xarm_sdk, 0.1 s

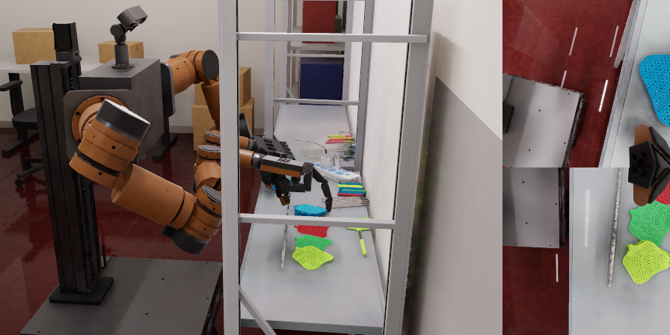R 487 -158 144, -1 1 -100, -77 64 1, 112, tips -94 -58 161, -150 -177 146, -125 -198 142, -37 -90 43, -19 -109 34. L 396 311 25, -13 -11 -99, 54 83 -16, 98, tips -94 62 158, -138 166 149, -115 188 146, -37 90 42, -19 109 34. Camera 508 -1777 851, -9 93 -34, 100 10 0
right.set_servo_cartesian([487.3, -157.8, 144.2, 179.5, 0.1, -130.0])
right.set_gripper_position(634)
right.move_thumb(-94.3, -58.3, 160.7)
right.move_index(-149.7, -177.3, 145.5)
right.move_middle(-125.1, -198.1, 142.3)
right.move_ring(-36.9, -89.9, 42.6)
right.move_little(-19.2, -109.1, 34.1)
left.set_servo_cartesian([396.3, 311.0, 24.9, -170.7, -2.8, 146.6])
left.set_gripper_position(550)
left.move_thumb(-93.5, 62.2, 158.1)
left.move_index(-138.4, 166.2, 148.6)
left.move_middle(-114.7, 187.5, 145.8)
left.move_ring(-36.8, 90.2, 42.3)
left.move_little(-18.5, 109.1, 34.0)

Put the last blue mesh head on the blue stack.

right.set_gripper_position(630)
right.move_thumb(-93.7, -58.4, 160.6)
right.move_ring(-37.1, -90.3, 42.8)
right.move_little(-19.0, -109.3, 35.0)
left.set_servo_cartesian([374.7, 309.1, 24.0, -170.7, -2.8, 145.6])
left.set_gripper_position(546)
left.move_thumb(-93.8, 62.1, 158.2)
left.move_index(-138.8, 166.7, 148.5)
left.move_middle(-115.1, 188.0, 145.7)
left.move_ring(-36.6, 90.3, 43.1)
left.move_little(-18.6, 109.2, 34.0)
